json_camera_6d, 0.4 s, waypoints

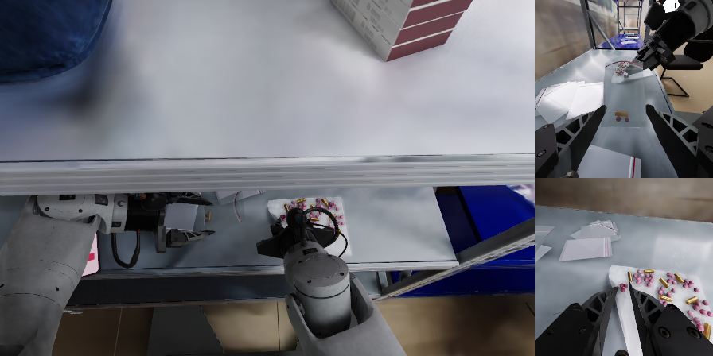R 38 89 685, -16 -30 94, 98 -17 11, 24. L -123 82 661, 87 11 48, 15 87 -47, 67. Camera 668, 3 -47 -88
{"right": {"position": [0.038, 0.089, 0.685], "rotation": [-0.122, -0.939, -0.322, 0.979, -0.166, 0.114], "gripper": 0.024}, "left": {"position": [-0.123, 0.082, 0.661], "rotation": [0.471, -0.478, -0.742, 0.147, 0.871, -0.468], "gripper": 0.067}}

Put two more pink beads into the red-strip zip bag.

{"right": {"position": [0.038, 0.087, 0.702], "rotation": [-0.119, -0.939, -0.323, 0.980, -0.163, 0.113], "gripper": 0.024}, "left": {"position": [-0.123, 0.082, 0.661], "rotation": [0.470, -0.478, -0.742, 0.146, 0.872, -0.468], "gripper": 0.053}}
